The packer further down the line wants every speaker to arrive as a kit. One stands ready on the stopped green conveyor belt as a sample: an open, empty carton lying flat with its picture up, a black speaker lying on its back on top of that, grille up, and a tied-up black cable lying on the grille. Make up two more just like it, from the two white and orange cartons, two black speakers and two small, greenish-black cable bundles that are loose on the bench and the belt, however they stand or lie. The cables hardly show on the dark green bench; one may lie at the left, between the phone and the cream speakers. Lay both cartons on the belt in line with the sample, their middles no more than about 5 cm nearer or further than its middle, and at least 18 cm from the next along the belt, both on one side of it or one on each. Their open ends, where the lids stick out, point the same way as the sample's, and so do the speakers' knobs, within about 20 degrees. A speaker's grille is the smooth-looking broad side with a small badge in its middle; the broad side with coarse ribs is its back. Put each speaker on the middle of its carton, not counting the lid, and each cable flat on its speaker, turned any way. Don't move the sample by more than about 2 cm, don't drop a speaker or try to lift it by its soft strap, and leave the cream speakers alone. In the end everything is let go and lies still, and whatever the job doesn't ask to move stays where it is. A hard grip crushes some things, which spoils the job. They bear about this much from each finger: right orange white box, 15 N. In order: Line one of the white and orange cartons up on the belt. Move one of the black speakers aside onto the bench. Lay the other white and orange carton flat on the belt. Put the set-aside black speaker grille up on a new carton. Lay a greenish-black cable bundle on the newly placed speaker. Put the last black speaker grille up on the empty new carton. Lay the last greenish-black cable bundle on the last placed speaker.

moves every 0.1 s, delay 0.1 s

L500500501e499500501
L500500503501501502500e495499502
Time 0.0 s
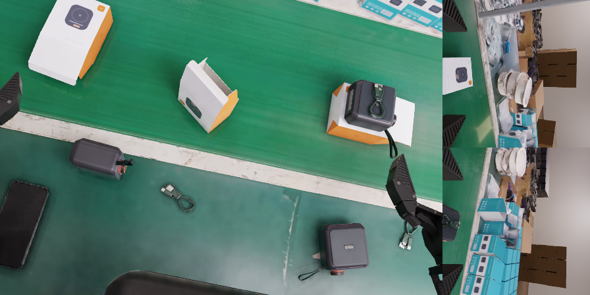C576 R605648286494526596600497507108e572667157 L438655318544528585589500454108e413669188

L500499506501501504500e490497505
L501500508501502506500e484495507
L501499511503503508500e480493510
L501499514504504509500e476491512
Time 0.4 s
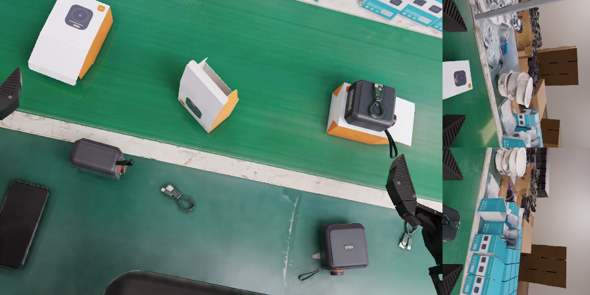C576 R605648286494526596600497507108e572667157 L438654321544529585588508452108e408668190

L503500516503505511500e472488516
L504500518504505513500e469485520
L506498520505506514500e468482522
L509501521505507515500e467479525
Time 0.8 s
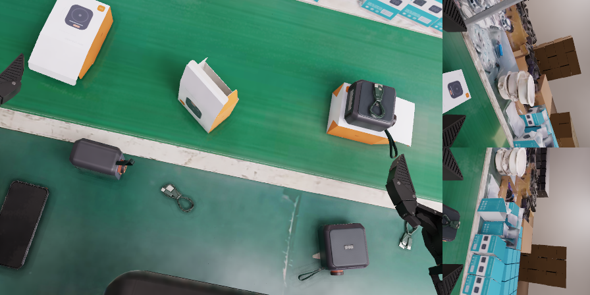C576 R605648286494526596600497507108e572667157 L439653328544531584581526448108e397662197

L511501522506508517500e467475528
L514502522506509518500e468471531
L517503522507510520500e469467534
L520505521507511521500e472463536
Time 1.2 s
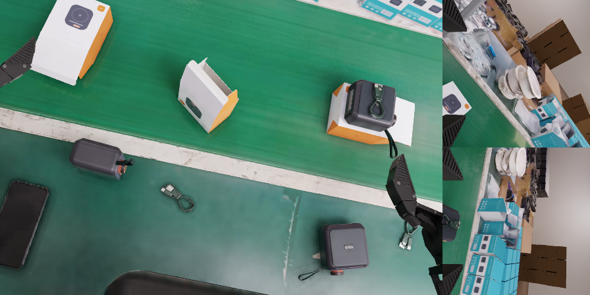C576 R605648286494526596600497507108e572667157 L443652338545535582565551443108e383651209

L523507519507513521500e476460538
L524509517508514522500e480457539
L525512515508515522500e485454540
L527516512508516523500e490452542
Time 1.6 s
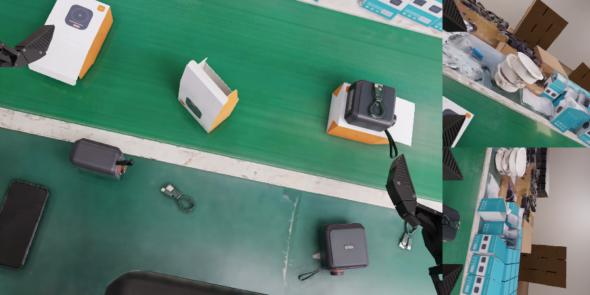C576 R605648286494526596600497507108e572667157 L453653346549539578533574442108e374634225

L526519510508517524500e496450543
L525522507508518524500e502449543
L522524505508519524500e508449542
L520527501507519524500e515450541
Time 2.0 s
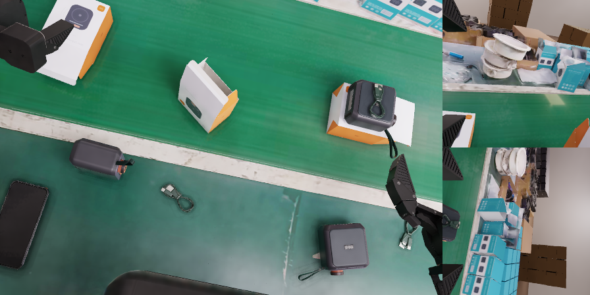C576 R605648286494526596600497507108e572667157 L465660349553547570490586450108e373613243

L516529499506520524500e520450539
L511529498506521525500e526452536
L505530497505520525500e530455534
L501531495504520524500e534458530
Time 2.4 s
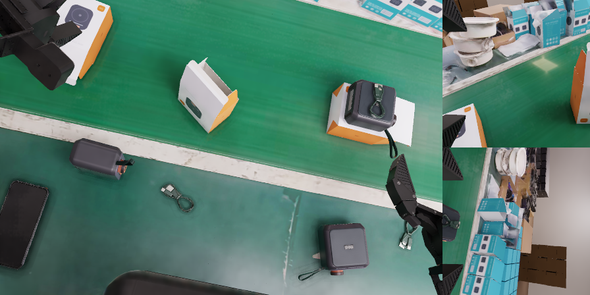C576 R605648286494526596600497507108e572667157 L472671349554560559447579468108e382593259

L496529495503520524500e538461527
L490527496503519524500e540464524
L486523497503518523500e542468520
L483520497501517522500e542472517
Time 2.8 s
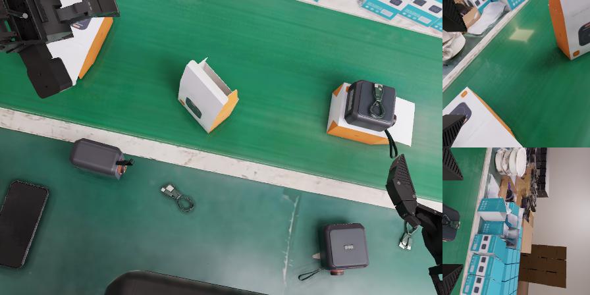C576 R605648286494526596600497507108e572667157 L470682347546575548417556492108e397577270

L481516499501516521500e542476514
L479511502501515520500e541479511
L478508502500513519500e539483509
L479504504501512518500e536486506
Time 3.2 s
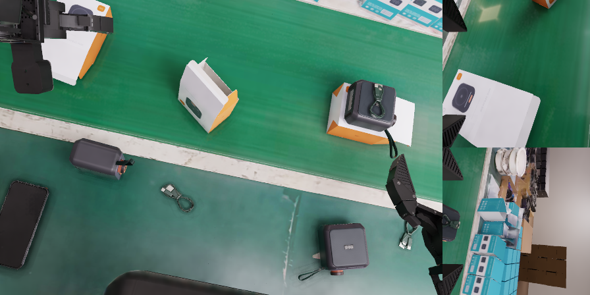C576 R605648286494526596600497507108e572667157 L463687346532586539405529514108e414567275

L481502504501511516500e533489505
L483500504500509514500e529491503
L485499504500507511500e524494502
L488498504500505509500e519495501
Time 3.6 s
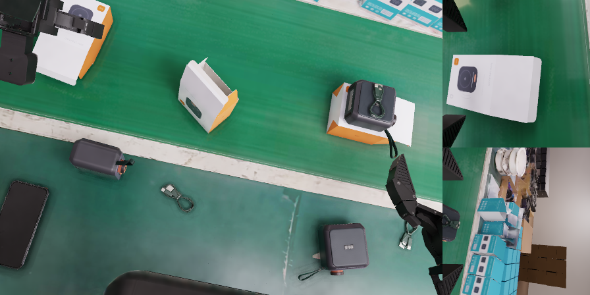C576 R605648286494526596600497507108e572667157 L456688347518592536405508529108e427562277

L491499502500503507500e514497501
L495499502500502504500e508498500
L496500500e503500500
L498501500
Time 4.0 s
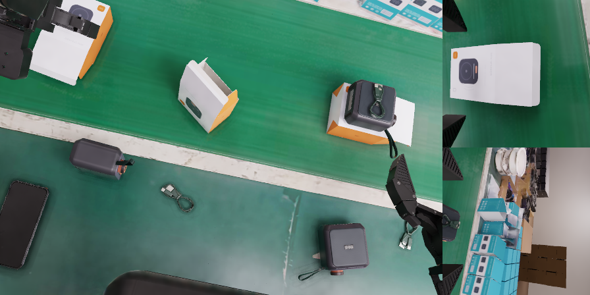C576 R605648286494526596600497507108e572667157 L453687348512593535406500533108e432561277

hold
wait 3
L501501499
L503515504
L505529509e494525517
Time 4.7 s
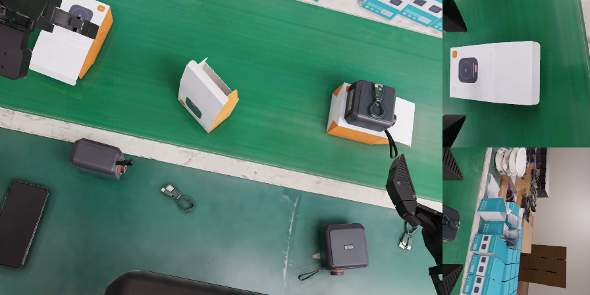C576 R605648286494526596600497507108e572667157 L453688349512593535406500533108e432562278

L504523506e491521513
L506522507
L507527512
L504525508
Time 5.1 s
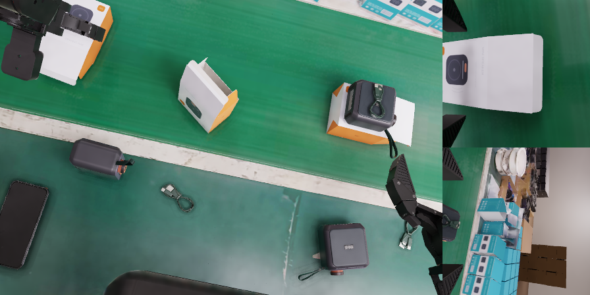C576 R605648286494526596600497507108e572667157 L455698352512593535406500533108e431570283

L503519506
L504517508e497518508
L504516506e495517507
L503512504
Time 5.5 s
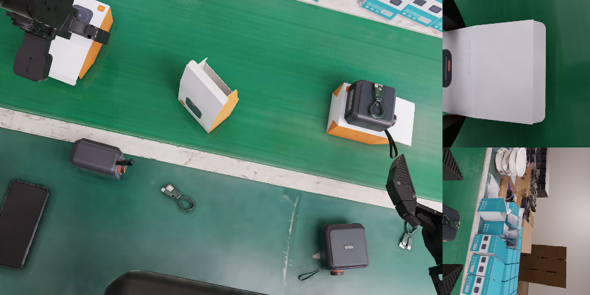C576 R605648286494526596600497507108e572667157 L456707355512593535406500533108e433578287

L503507504
L502505503
L502502502500501500495
L502500501500501500495
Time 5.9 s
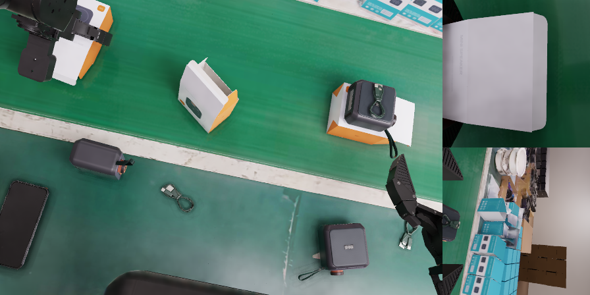C576 R605648286494526596600497507108e572667157 L456710356512593535406500533108e433581289

L501499501501500500495
L501500500500500499493
L501500500500500499493
L500499501500500500493
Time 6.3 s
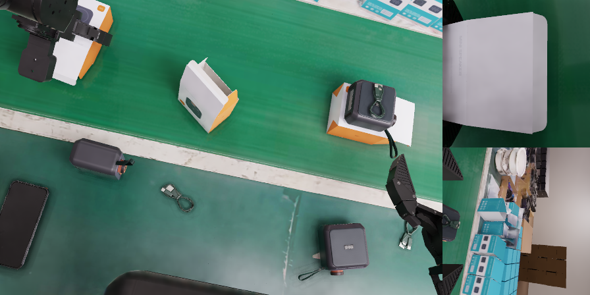C576 R605648286494526596600497507108e572667157 L456710356513593535406500534101e433582289

L501499500500500500493
L501500500500500500493
L501500500500500500495
L500500500500500500495
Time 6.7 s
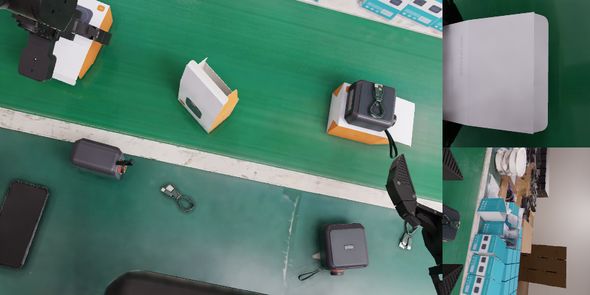C576 R605648286494526596600497507108e572667157 L456710356513593535406500534098e433581289

L500494500500500500506
L500488500
L500478501
L499472501e490484491
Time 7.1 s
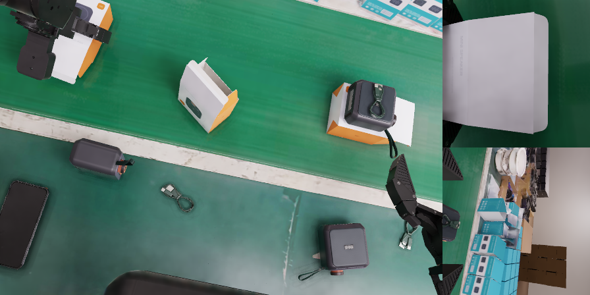C576 R605648286494526596600497507108e572667157 L457707356513593535406500534098e432580288

L499476502e490488493
L501484501
L501493499
L500498500
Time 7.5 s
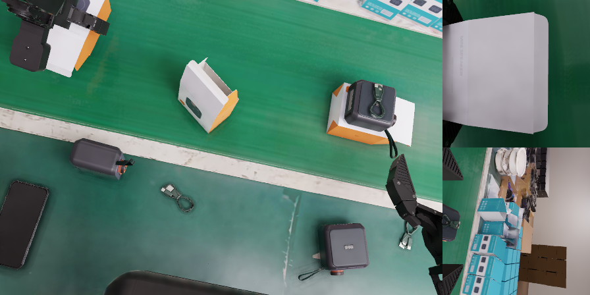C576 R605648286494526596600497507108e572667157 L457699356513593535406500534098e430575286

hold
hold
L499500498500497500500
L499500497500494500500
L500500496500489500500
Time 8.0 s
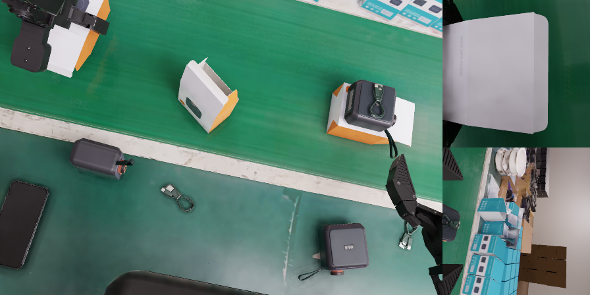C576 R605648286494526596600497507108e572667157 L456699356511593535405500531098e430575285

L500500495500484500500
L501500493500483499500
L501500492500482499500
L501500492500482500500
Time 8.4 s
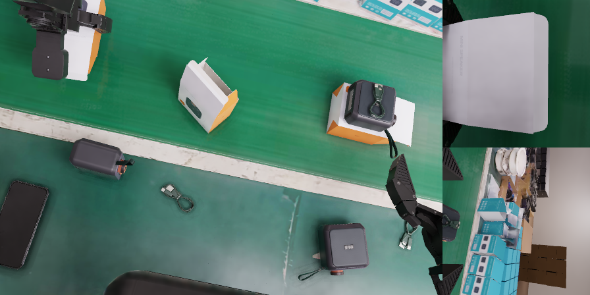C576 R605648286494526596600497507108e572667157 L456699353503593537400500507098e429575285

L501500492500482500500
L501500492501482500500
L501500491500482500500
L501500491500482500500
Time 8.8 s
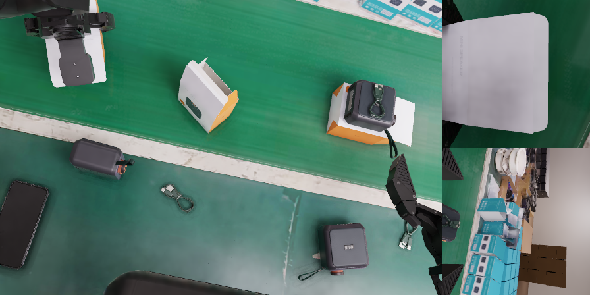C576 R605648286494526596600497507108e572667157 L456699350492593536402500479098e429574285

L501500492500482500500
L501502490500482500500
L501501491500482500500
L501502491500482500500
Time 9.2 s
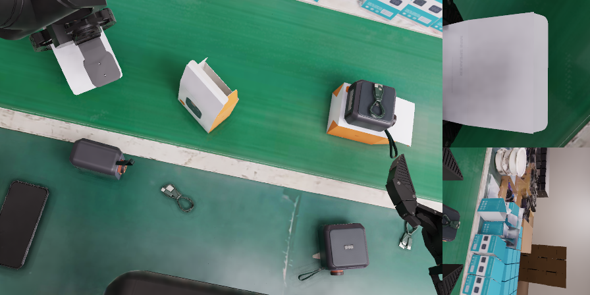C576 R605648286494526596600497507108e572667157 L455699347482593533412500453098e430575285

L502501492500482500500
L502501491500482500500
L501501492500482500500
L501502491500482500500
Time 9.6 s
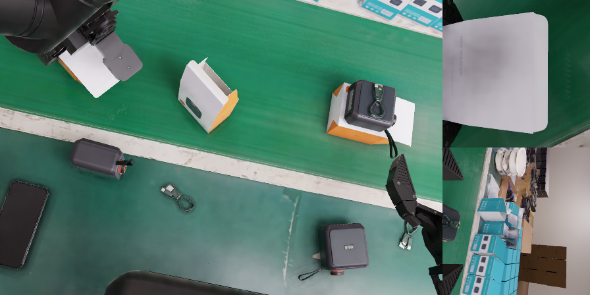C576 R605648286494526596600497507108e572667157 L455699343474593527429500430098e432576287

L501501492500482500500
L502501493500482500500
L501501494501482500500
L501501493501482500500
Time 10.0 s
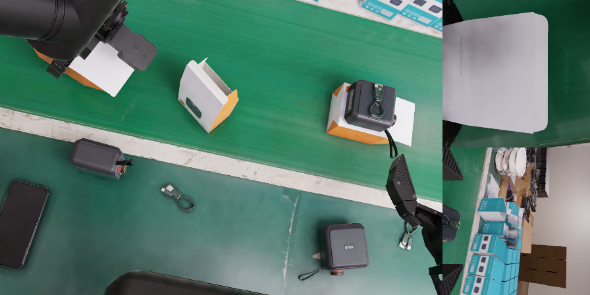C576 R605648286494526596600497507108e572667157 L455700339467593518451500413098e434579288

L501500493500481500500
L502507495500484499500
L502513496501487500500e501519507
L500516497500493500500
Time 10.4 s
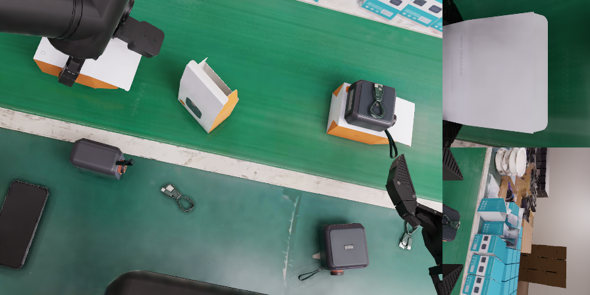C576 R605648286494526596600497507108e572667157 L455701336464593510474500403098e436583290

L502515498
L500511501500499500500
L500508501
L500506501
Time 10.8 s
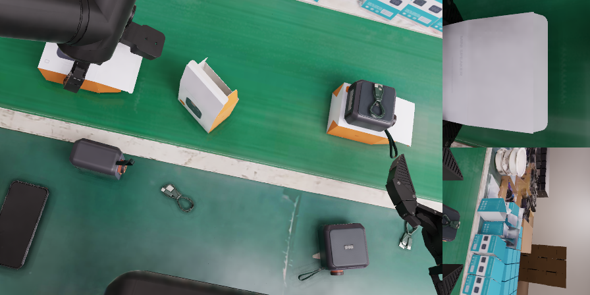C576 R605648286494526596600497507108e572667157 L455706335463593507479499402098e437588291

L500506501
L500507501
L500506501
L500505501
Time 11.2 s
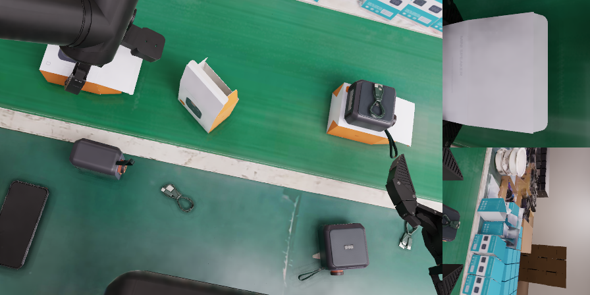C576 R605648286494526596600497507108e572667157 L455709335463593507479499402098e437590292

L501503501501500500514
L501501501501500500510
L500500500500500500508
Le496503500
